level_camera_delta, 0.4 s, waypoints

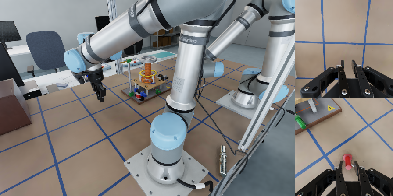R 240 533 798, 10 91 39, 99 -12 4, 36. L -257 421 655, 0 100 0, -65 0 76, 27. Camera 579, -1 54 84, 100 1 0

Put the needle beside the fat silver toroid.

R500502501500501499464 L500500500500500499501
